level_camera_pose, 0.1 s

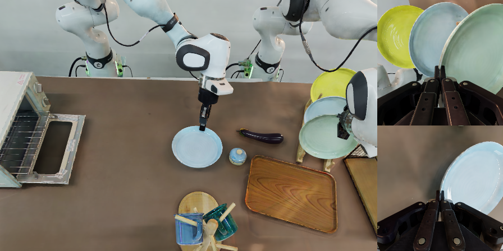R 101 845 606, -9 91 -41, -22 -42 -88, 3. L 529 658 532, 25 70 67, -24 72 -66, 3. Camera 890, 4 81 59, 100 -6 0
R525711401491591459478458412003 L632664383525570567476572434003

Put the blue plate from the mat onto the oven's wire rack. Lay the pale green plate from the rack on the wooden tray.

R522707403490591459478458412000 L634661382526570567475572435000
